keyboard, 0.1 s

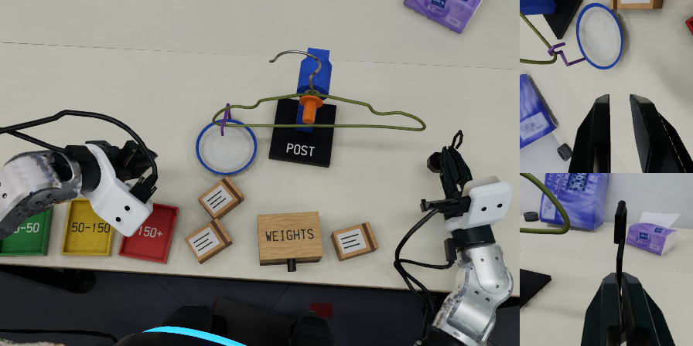R 264 600 254, -12 1 99, 99 -4 12, 4. L -154 592 241, 49 77 42, -59 64 -49, 15. Camera 712, 0 94 35, 100 0 0

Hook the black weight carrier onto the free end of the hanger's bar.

R> a2 r2 w6 x4
